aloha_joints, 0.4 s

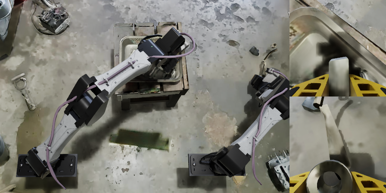R joints -45 178 100 32 -17 -14, 430 -669 -261, 68 -26 -68, -39 -92 -4, 42. L joints -48 145 129 -45 1 0, 403 -139 54, 32 -36 -88, -75 -67 1, 19. Camera 1 5 976, 26 -5 -96, 0 -100 5
[-0.838, 2.530, 2.252, -0.792, 0.018, -0.003, 0.21, -0.781, 3.106, 1.752, 0.556, -0.298, -0.252, 0.44]

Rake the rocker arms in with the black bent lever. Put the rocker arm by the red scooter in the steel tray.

[-0.822, 2.534, 2.118, -0.687, 0.017, -0.001, 0.00, -0.736, 3.213, 2.112, 0.149, -0.193, -0.303, 0.00]
